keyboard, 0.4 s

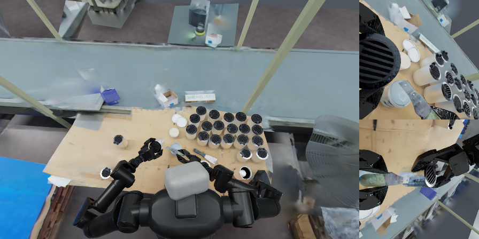R -32 1168 307, -72 37 59, 35 -53 77, 24. L -167 1181 373, 52 54 66, 53 40 -75, 81. Camera 1345, -2 90 43, 100 2 0

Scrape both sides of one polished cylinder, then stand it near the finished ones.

R> a19 r11 s1 k3 q5 l2 x24 L> a13 f15 s9 e5 j7 x42
